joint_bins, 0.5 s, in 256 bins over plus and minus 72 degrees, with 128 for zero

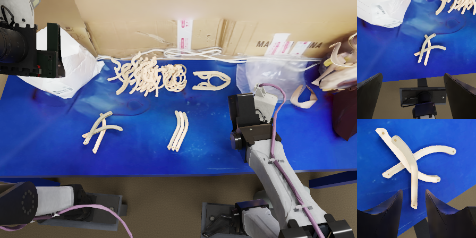R joints 13 71 36 -35 28 26, 231 -248 55, 41 -40 -82, -38 -89 25, 32. L joints 11 85 110 -87 6 10, 275 271 312, 47 -2 -88, -2 -100 2, 87. Camera 11 -41 815, 33 2 -94, 8 -100 1

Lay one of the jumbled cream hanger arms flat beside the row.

128 128 128 128 128 128 95 128 128 128 128 128 128 255
